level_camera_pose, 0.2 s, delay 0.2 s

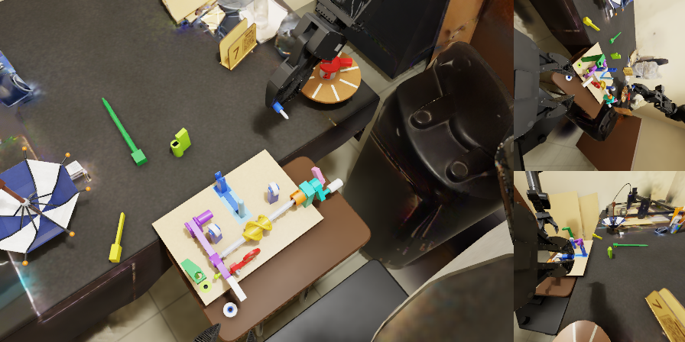R 30 633 433, -54 71 -45, 57 71 42, 13. L -36 695 45, 24 52 82, 97 -10 -22, 46. Camera 787, 0 91 42, 100 0 0
R508658358446571455557571542013 L491674261524552582597490478046

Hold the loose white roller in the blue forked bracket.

R508658358446571455557571542000 L485690261522550584597501474047
